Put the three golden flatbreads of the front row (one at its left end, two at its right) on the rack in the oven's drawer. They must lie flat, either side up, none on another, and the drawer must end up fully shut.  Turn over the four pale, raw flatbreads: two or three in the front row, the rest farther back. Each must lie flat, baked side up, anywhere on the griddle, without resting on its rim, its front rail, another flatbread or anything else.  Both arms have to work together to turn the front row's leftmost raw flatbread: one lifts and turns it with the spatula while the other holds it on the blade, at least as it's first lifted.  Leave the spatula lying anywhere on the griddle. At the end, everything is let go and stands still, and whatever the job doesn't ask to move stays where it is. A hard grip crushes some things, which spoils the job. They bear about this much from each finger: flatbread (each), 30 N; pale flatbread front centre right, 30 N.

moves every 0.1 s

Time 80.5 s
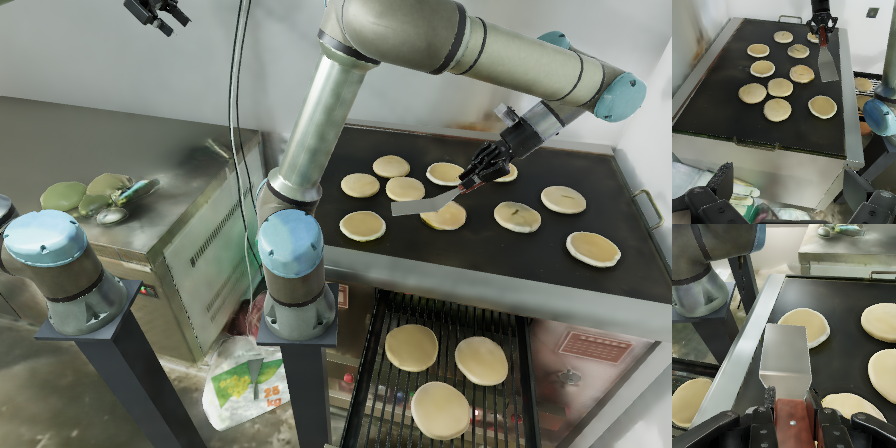C540 R573638442425567500507508599028 L409566507569572491488500401087

R526567453522521535490
R518565461519518531490
R508552478511511519490
R504542488506506510490
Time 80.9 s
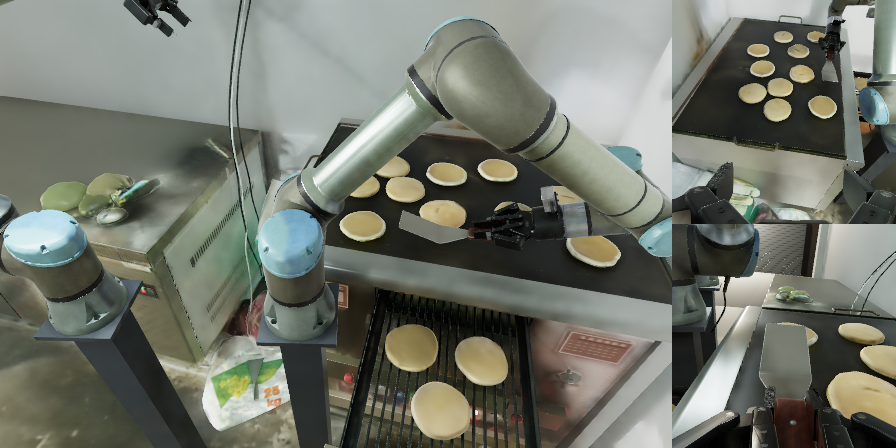C540 R580660429410535527527493596028 L409566507569572491488500401087

R500528498501502503490
R499524499
R499514500500500500518
R499507500500500500518
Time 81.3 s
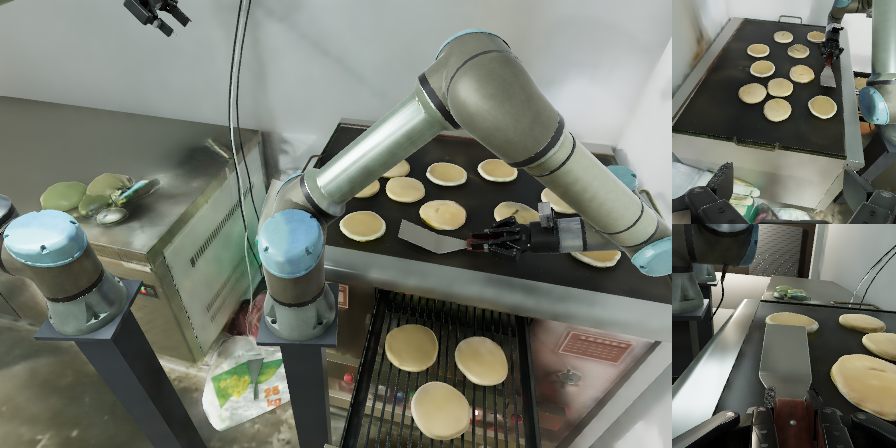C540 R580667429410534529528493596031 L409566507569572491488500401087

R499502500500500500518
R499501500500500500512
hold
hold
